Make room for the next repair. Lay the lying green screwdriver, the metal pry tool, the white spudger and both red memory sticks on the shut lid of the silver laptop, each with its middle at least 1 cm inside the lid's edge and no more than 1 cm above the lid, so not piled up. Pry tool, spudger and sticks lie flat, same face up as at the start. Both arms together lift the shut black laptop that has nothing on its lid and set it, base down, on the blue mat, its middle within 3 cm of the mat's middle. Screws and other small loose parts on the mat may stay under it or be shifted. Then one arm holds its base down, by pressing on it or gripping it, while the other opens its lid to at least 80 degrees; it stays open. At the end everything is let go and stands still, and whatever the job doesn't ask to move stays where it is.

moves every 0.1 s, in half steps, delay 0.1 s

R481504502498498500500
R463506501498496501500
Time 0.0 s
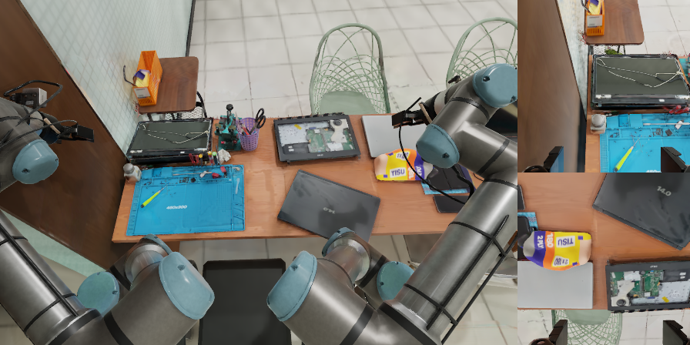C558 R603664387499587548400500498087 L372668380501588547600498502087

R409516503493490503500
R363524505491486502500
R313532507489480504500
R278538507486476505500
R256542508485474505500
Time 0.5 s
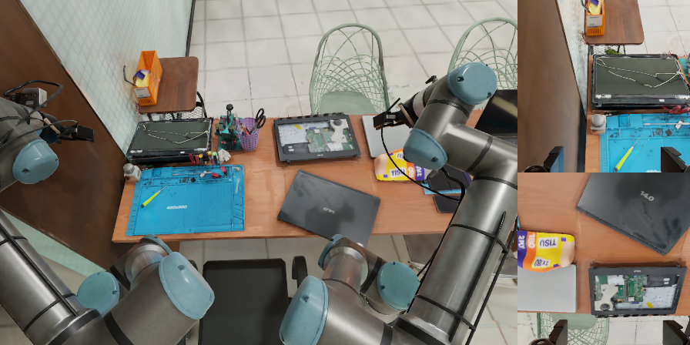C558 R588667387495589545400499492087 L372668380501588547600498502087

R242544507485472505500
R233546507483470504500
R231544506485470505500
R227544505485470505500
R227546505485470505500
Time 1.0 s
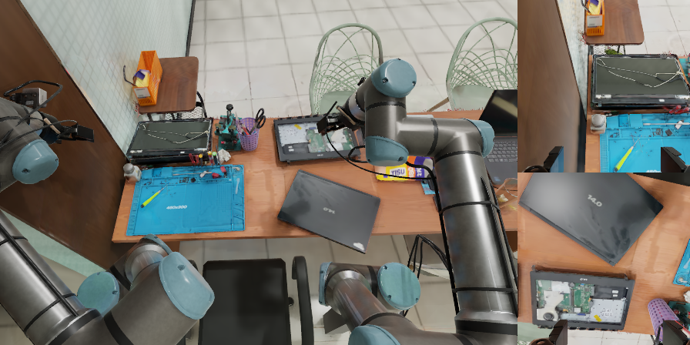C558 R554673389488592537402495479087 L372668380501588547600498502087

R227546505485472505500
R227546505483472504500
R227546505483472504500
R227546505482470506500
R236546505484472507500
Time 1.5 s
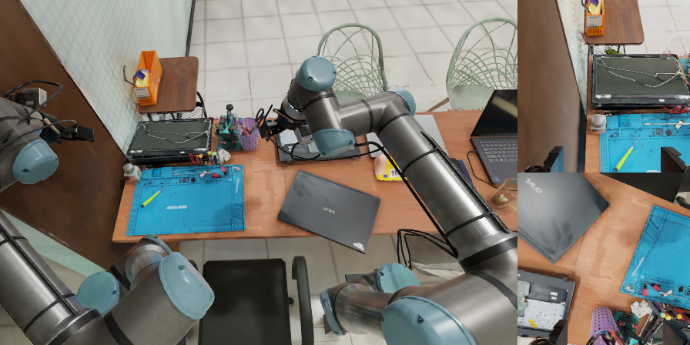C558 R510680390480595525407490464087 L372668380501588547600498502087

R246544506484472507500
R277540505486476505500
R304534503489478504500
R349526503491484502500
R385520501493488503500
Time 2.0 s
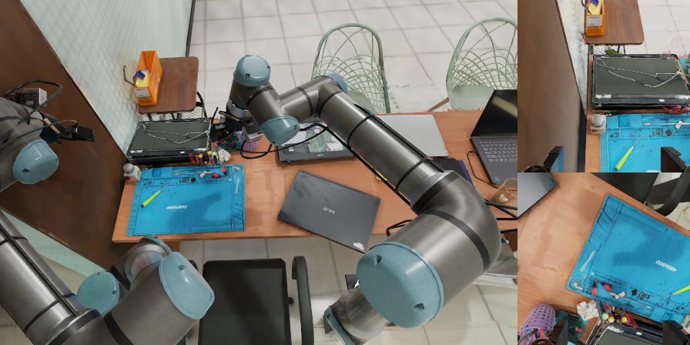C558 R477686391475595516413485454087 L372668380501588547600498502087

R426514501496492501500
R455510500
R475506500
R488504499
R494502501
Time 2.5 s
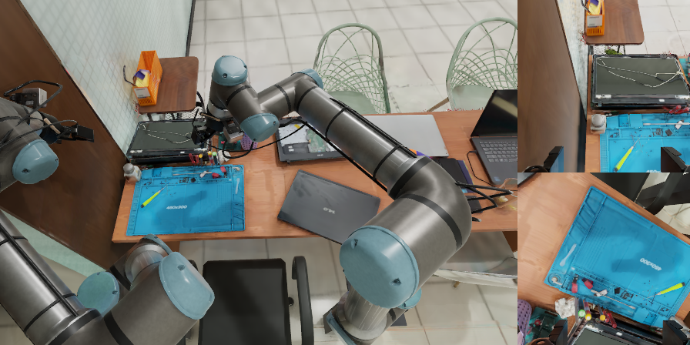C558 R463688392473596512415483450087 L372668380501588547600498502087

hold
hold
hold
hold
hold
R503516505498504500460
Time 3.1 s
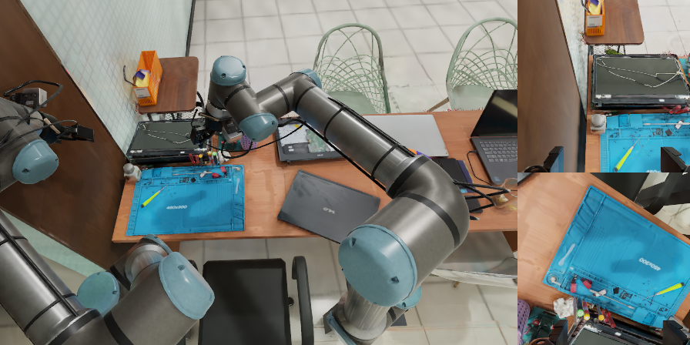C558 R462688392473596512416483449087 L372668380501588547600498502087

R506532508497510497460
R512568519493518494460
R518600527492526490490
R525624535491532488460
R526638539489536487472
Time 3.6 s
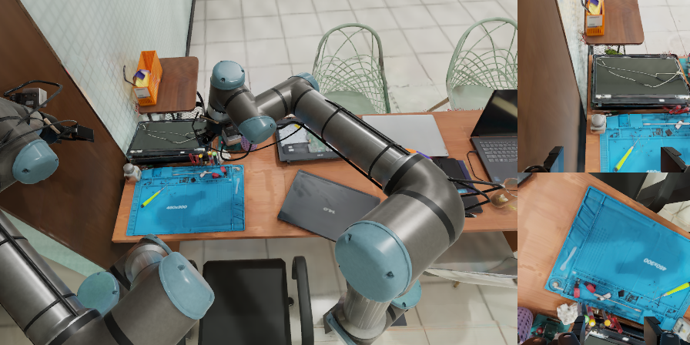C558 R463695393476596511412483455052 L372668380501588547600498502087

R527646541489538485483
R529648542487540485483
R529650542487540485494
R529650542487540485500
R529652542487540487500
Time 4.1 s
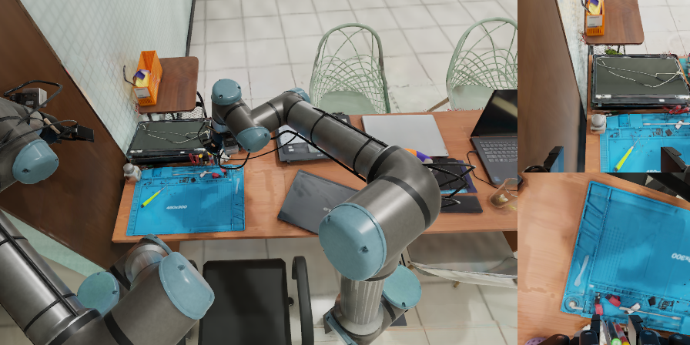C558 R467716399485599509404488474030 L372668380501588547600498502087

R529652542487540487500
R529652542487540487500
R529652542487540485500
R528644539489538485500
R526638537489536485500
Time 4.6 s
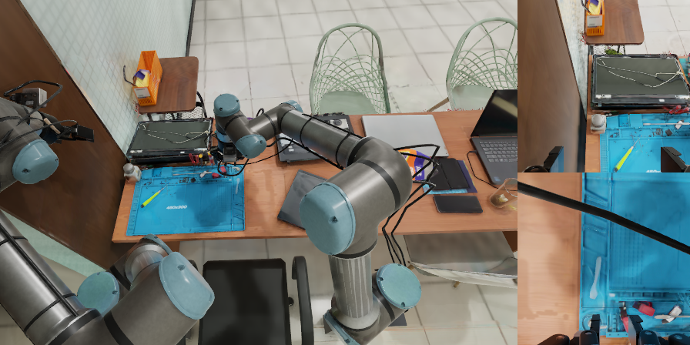C558 R471739405494600504400494495030 L372668380501588547600498502087

R521612532492528490500
R516588526494522492500
R512558517495516495500
R507536512497510497500
R506518508
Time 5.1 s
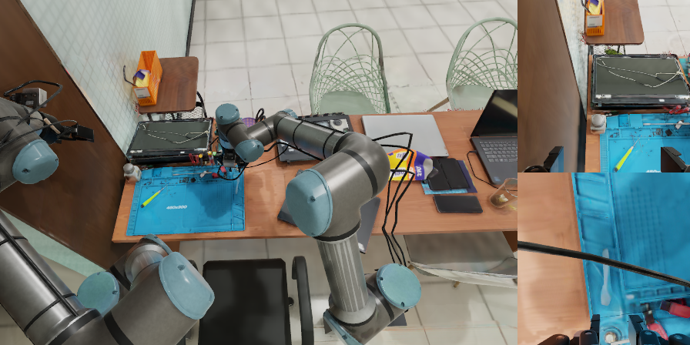C558 R474755409499600500400499509030 L372668380501588547600498502087

R503510505
R503504503
R501502502
hold
hold
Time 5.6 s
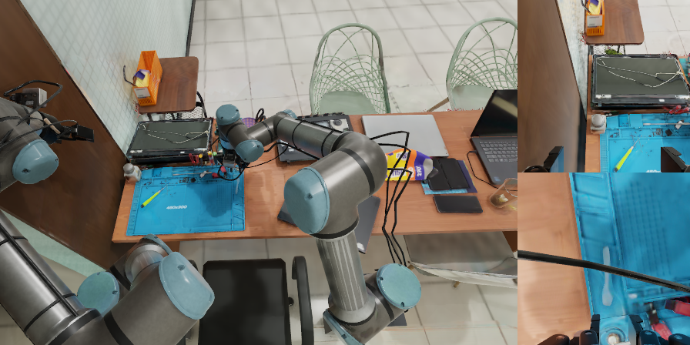C558 R474756410500600499401500511030 L372668380501588547600498502087

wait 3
R500512492502500500490
R500526484502500500490
R500544473500500498490
R500558465
R502560467
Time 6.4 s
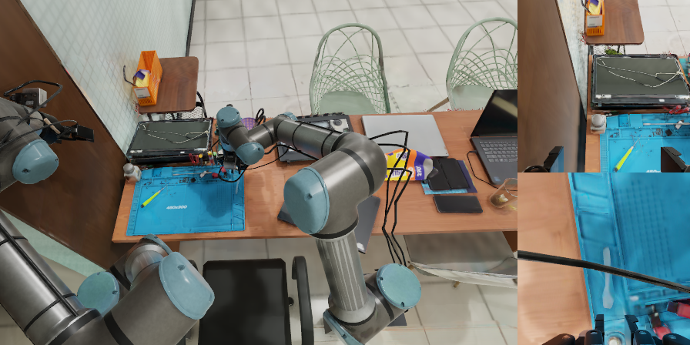C558 R474759409500600500401500511021 L372668380501588547600498502087

R500556473
R500550482
R501542488
R500532492
R499520494
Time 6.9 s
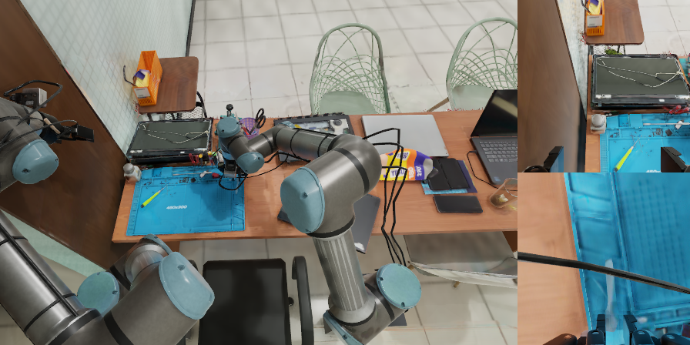C558 R474766406500600500401500512020 L372668380501588547600498502087

R501512496
R501508496
R501504496
R501504496
hold
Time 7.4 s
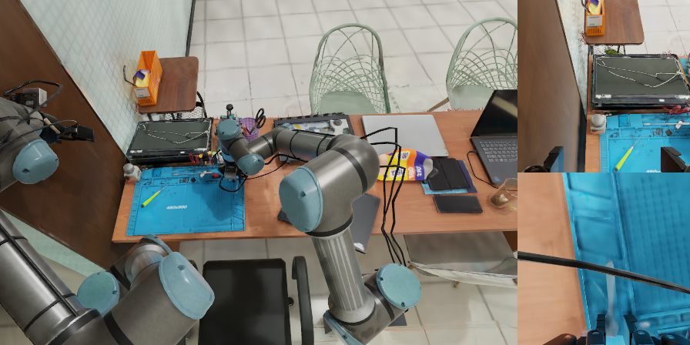C558 R474768405500600500401500511020 L372668380501588547600498502087

hold
hold
R498502500
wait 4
R500500500
R500498500
R500498500500500502480
R500498500500500502480
R500498500500500500480
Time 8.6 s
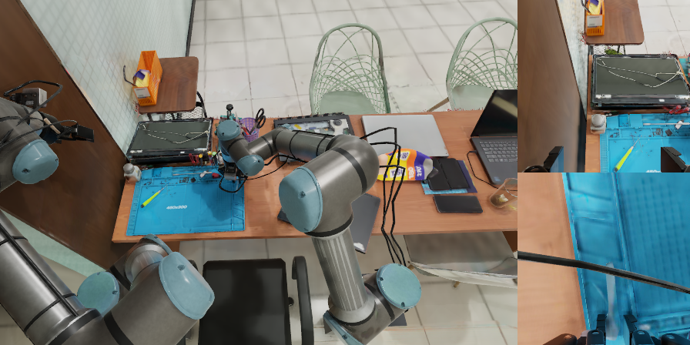C558 R474769405501600500401501511020 L372668380501588547600498502087

hold
R502498500500500500486
R502498500500500500486
R502498500500500500486
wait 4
R502482500
R502466500
R502454500
